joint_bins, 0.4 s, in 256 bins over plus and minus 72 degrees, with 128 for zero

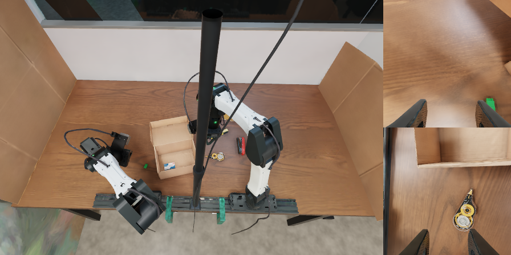R joints 35 106 95 -90 -16 -68, 225 -47 186, -29 12 -95, 94 19 -27, 32. L joints 46 51 31 -50 35 57, 185 317 129, 62 -17 -77, -26 -96 1, 39. Camera -198 18 945, 54 1 -84, 2 -100 1

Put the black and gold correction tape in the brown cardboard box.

126 126 123 131 129 130 193 128 128 128 128 128 128 108
